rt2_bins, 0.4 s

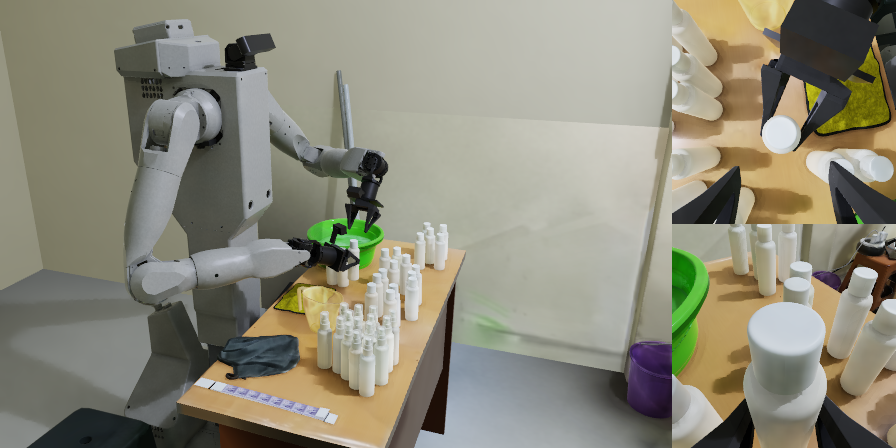R 414 83 121, 54 77 -35, 82 -57 1, 36. L 418 117 219, -10 -56 -83, -99 16 0, 54. Camera 973 -1588 884, -33 88 -34, 94 35 0

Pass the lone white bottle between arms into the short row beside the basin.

0 127 128 127 128 128 129 190 128 110 104 127 128 128 98
